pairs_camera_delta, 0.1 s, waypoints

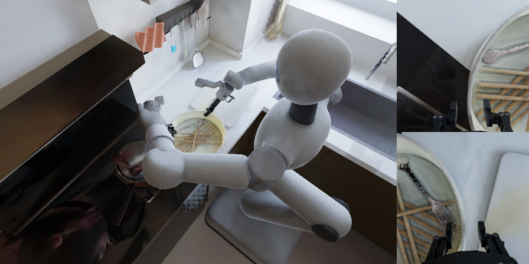R 48 -109 1279, -45 49 75, 32 -69 65, 36. L -150 14 1197, 15 36 92, 98 -18 -9, 37. Camera 1105, 0 -54 -84

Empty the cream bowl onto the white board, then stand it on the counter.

R: position x=-6 y=+6 z=+7 rotation rx=+0.2 ry=-0.2 rz=+0.1 grip=-1 | L: position x=+3 y=+5 z=+12 rotation rx=+0.0 ry=+0.1 rz=-0.2 grip=-2
